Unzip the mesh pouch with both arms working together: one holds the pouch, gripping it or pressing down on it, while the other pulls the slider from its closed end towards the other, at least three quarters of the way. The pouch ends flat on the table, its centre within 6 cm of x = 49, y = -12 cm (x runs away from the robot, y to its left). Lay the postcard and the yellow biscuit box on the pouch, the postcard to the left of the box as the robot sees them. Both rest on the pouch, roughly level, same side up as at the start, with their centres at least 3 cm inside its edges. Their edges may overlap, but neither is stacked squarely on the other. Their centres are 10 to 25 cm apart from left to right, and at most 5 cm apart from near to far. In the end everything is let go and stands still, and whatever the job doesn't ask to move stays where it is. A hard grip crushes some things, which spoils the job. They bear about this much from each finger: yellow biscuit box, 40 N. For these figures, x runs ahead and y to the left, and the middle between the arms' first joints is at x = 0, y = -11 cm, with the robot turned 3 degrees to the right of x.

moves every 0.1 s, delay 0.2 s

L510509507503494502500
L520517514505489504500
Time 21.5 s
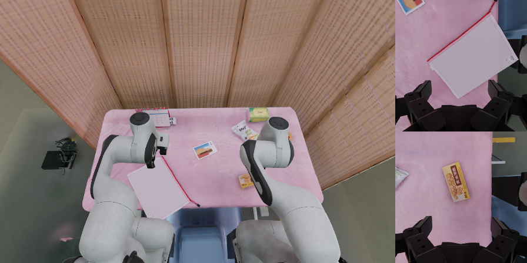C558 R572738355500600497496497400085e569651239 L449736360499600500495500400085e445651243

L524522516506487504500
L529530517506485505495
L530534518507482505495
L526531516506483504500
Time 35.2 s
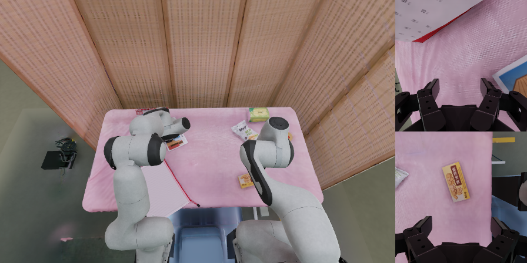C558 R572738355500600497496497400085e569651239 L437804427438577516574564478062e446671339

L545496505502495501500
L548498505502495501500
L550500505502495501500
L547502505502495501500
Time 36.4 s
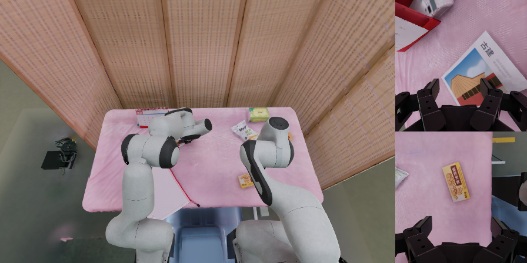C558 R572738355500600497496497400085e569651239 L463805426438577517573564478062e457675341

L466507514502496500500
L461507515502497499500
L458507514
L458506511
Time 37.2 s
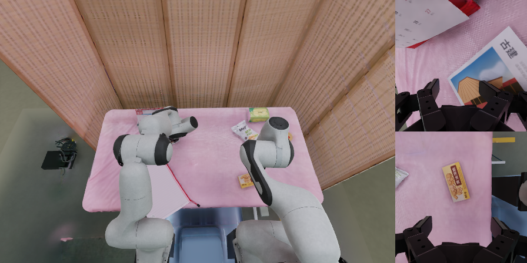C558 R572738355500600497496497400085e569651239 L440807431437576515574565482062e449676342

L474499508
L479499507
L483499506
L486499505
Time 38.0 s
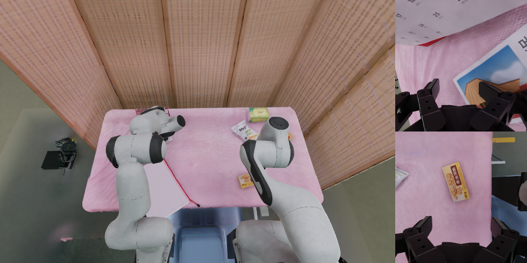C558 R572738355500600497496497400085e569651239 L425807433437576515574565482062e444676342

L491499505
L492499505
L494499504
L497499504
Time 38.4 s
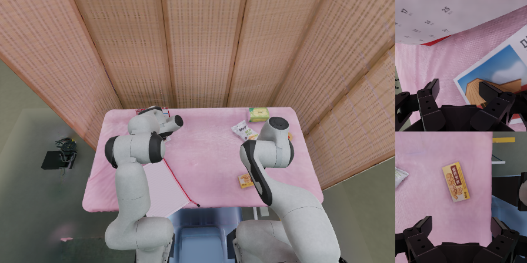C558 R572738355500600497496497400085e569651239 L422807433437576515574565482062e443676342

L500499504
L501499504
L501499504
L501499504
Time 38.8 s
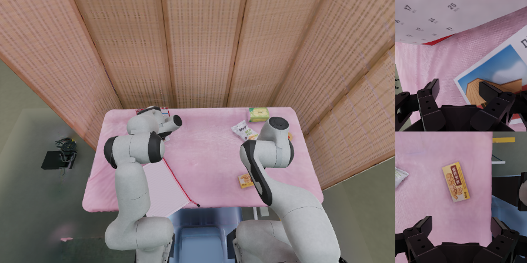C558 R572738355500600497496497400085e569651239 L421807433437576515574565482062e443676342

L501499504
L501499504
L501499503
L501499503
L501499503
L501500503
L501500503
L501501502
L501501501
L501502501
L501502500
L501502500
L501502500
L501502500
L501502500
L501502500
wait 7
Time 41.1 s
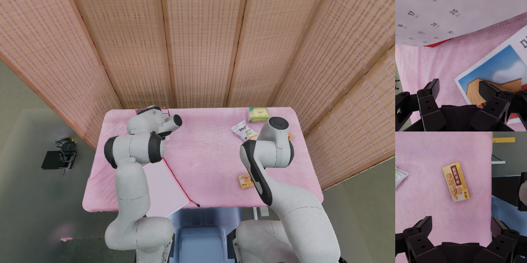C558 R572738355500600497496497400085e569651239 L421807434437576516574565482062e443676342

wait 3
R489509495500502499495 L500491500
R478518490499505498495 L500483500
R469526485499507497500 L500475500
R462531483500508496495 L500471490498499495500
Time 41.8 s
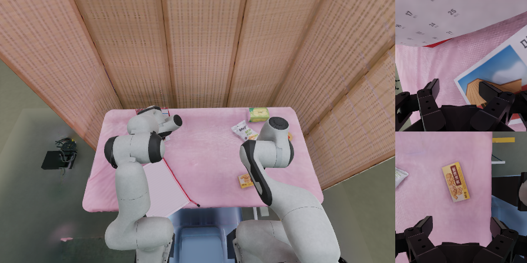C558 R571739355501600496495497400080e568651239 L421807434437576516574565482062e443675342

R461532482501508496495 L500468479496499490500
R462531482502508496500 L500468469495499486500
R463531482502509496494 L500473456495500483489
R464531482502509497494 L500477446494500482489
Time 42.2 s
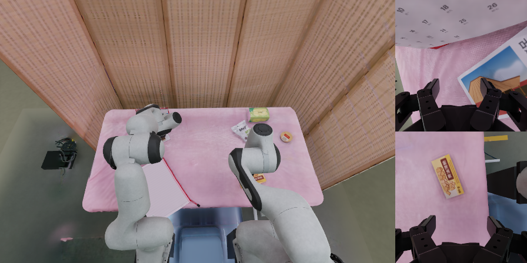C558 R560748350505600494488495401075e567652238 L422802434442580514578560481062e442672339

R465531482502509497500 L501481439494500482492
R465531482501509497495 L503484435494500483493
R465531483501509497495 L505485434495500483493
R464531483501509497500 L505486433495500483495
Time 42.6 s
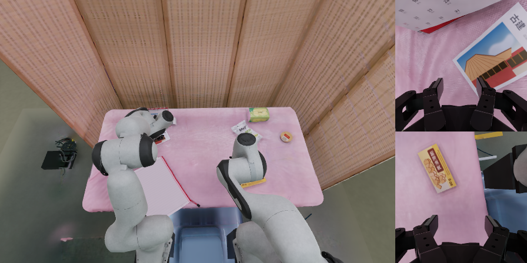C558 R550756344508599494480496402067e567652237 L423800422457590510587544479048e437664331

R463533484500509497495 L505486433495500483493
R463534484500509497495 L504486433495500483493
R462535484499509497500 L504486433496501483493
R462535484499509497494 L504486434496501484492
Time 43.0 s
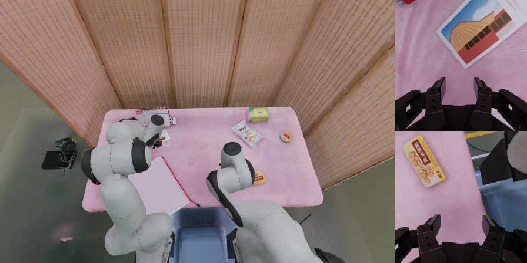C558 R540764338512599494472497404058e566652239 L425799407474596506594527478037e435658322

R461535484499509497494 L503487434496501484492
R461535484498509497500 L503487434497501485500
R460535483498510497495 L502488435497501485493
R459534484498510498495 L502488435497501486493
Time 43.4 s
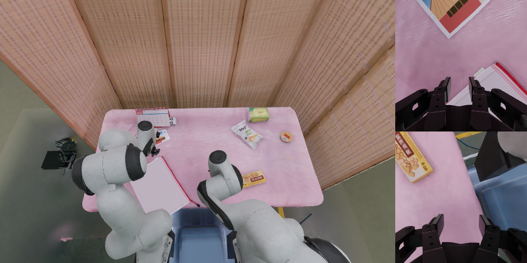C558 R531773333516598493465499406052e563649245 L428799392493600501597508477029e434652313

R457534484498510498500 L501489435497501486500
R456534484497509498495 L501489435497501487493
R456535484497509498495 L501490434496501487493
R458536485497509498500 L501490434496501486500
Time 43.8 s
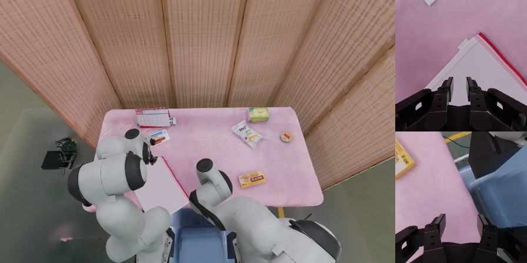C558 R521781327520598492457501410046e559647255 L430798377510599499597489478019e437648304

R461538487497509498500 L502490436496501486493
R463541488496509499500 L502490436496501486493
R464543488495509499500 L501491437496501485500
R471534491495507501500 L502493437496501484493
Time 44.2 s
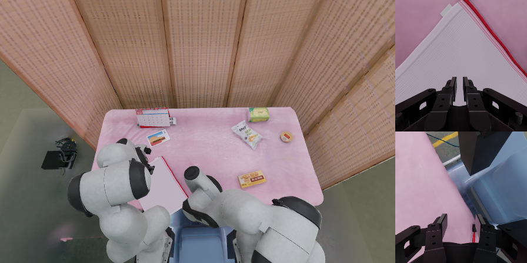C558 R512790323523597491451504413043e555645270 L432797361526596494594473478007e440646297

R477523492494506503500 L502496438496501483493
R483513495495504503500 L503497446496500484500
R489506499497502502500 L504505452497500486500
R492503501 L505511459498500488500
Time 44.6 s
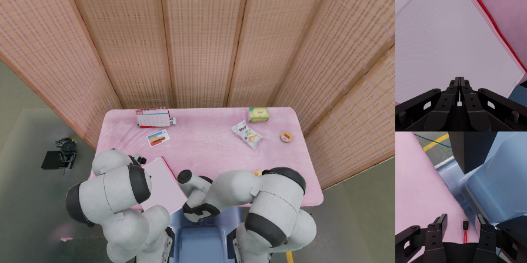C558 R507798320523596486446501416043e554646287 L433798346541590489588457479002e440645294

R494502500 L506512468499500491500
R496502500 L507516474499499492499
R498502499 L506517480499499493499
L505517484499499494499
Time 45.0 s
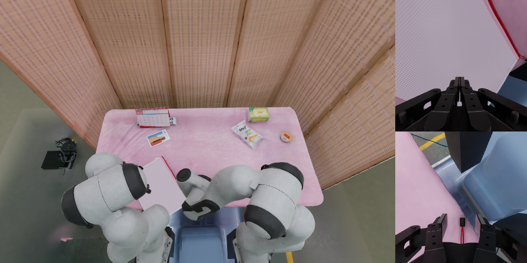C558 R505798320523596485446500416043e554647291 L434801337549586487584449480002e437646295

L503516486500499495499
L502513489500499495499
L501511493501499497499
L500509497
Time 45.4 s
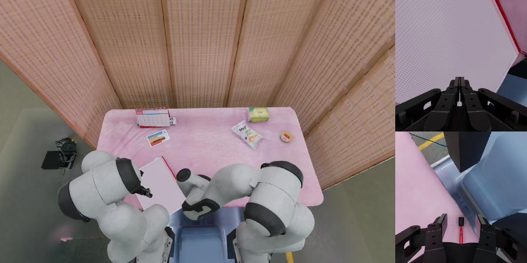C558 R505799320522596485446499416043e554647292 L435805333553583486581445481002e432647299

L500508499
L500507500
L501507499
L501508499
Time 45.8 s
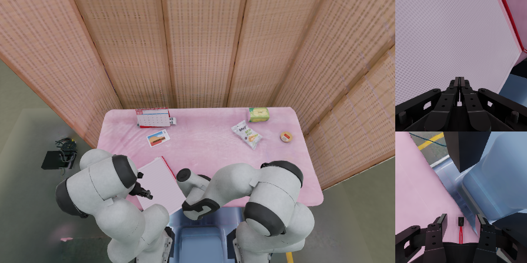C558 R505799320522596485446499416043e554647292 L435808332554583486581444481002e429649302

L501507499
L501507499
L501507499
L501507499
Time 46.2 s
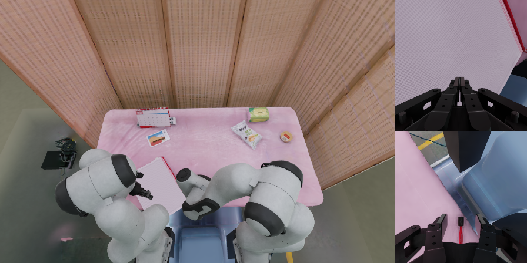C558 R504799320522596485446499416043e554647293 L435808332554583486580444480002e429649302

L501507499
L501507499
L501507499
L501507499
R499508501 L501507499
R498514502 L501508499
R497516501 L501508499
R497519498498502501500 L501508499
R496519497497502501500 L501508499
R496519497497502501500 L501508499
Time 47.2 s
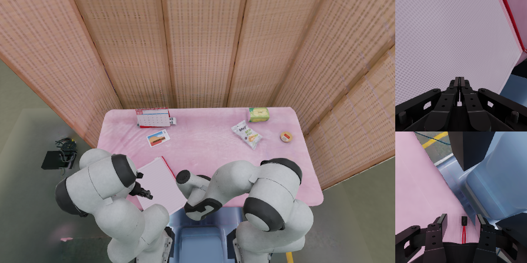C558 R505801321523597488447502415043e554648297 L435808332554583486580444480002e429649302

R496517497497502501500 L501508499
R496515497 L501508499
R496514498 L501508499
R497514499 L501508499
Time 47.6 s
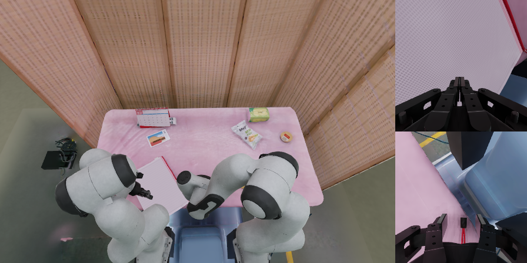C558 R505805321522597487446501416043e554650303 L435808332554583486580444480002e429649302

R497512499e491507512 L501508499
R497510499e491506509 L501508499
R498507499 L501508499
R497505499 L501508499
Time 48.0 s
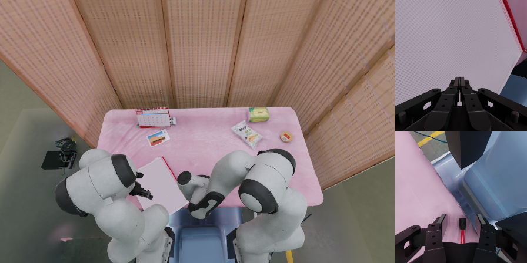C558 R504808321522597486446500416043e553652306 L435808332554583486580444480002e429649302

R498504499 L501508499
R498503499499501500460 L501508499
R499502499499501500460 L501508499
R499501498499501500461 L501508499
